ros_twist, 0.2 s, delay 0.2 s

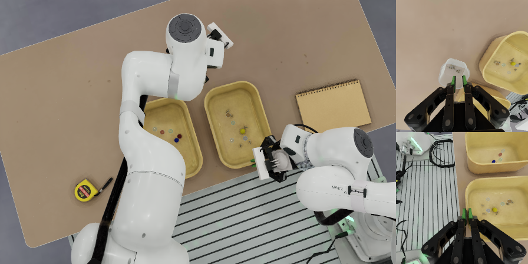R 270 -112 65, 12 57 -81, 99 -5 11, 5. L 575 -16 91, 0 -1 -100, -93 -36 1, 16. Camera 258 66 1251, 13 -4 -99, -33 -94 0

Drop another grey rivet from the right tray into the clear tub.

right_twist: {linear: {x: 0.000, y: 0.000, z: 0.000}, angular: {x: 0.00, y: 0.00, z: 0.00}}
right_gripper: {position: 0.000}
left_twist: {linear: {x: -0.203, y: -0.130, z: -0.031}, angular: {x: 0.01, y: 0.01, z: 1.01}}
left_gripper: {position: 0.016}
